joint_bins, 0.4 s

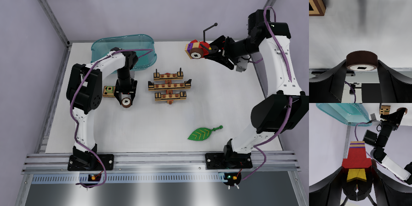R joints -5 95 103 -76 -39 106, 364 -198 315, 33 61 -72, -94 28 -19, 44. L joints -23 121 94 -75 4 -20, 283 160 59, -23 1 -97, -5 -100 0, 51. Camera -165 17 872, 48 0 -88, -1 -100 -1

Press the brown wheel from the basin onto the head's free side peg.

128 128 128 128 128 128 88 114 113 102 152 138 60 112
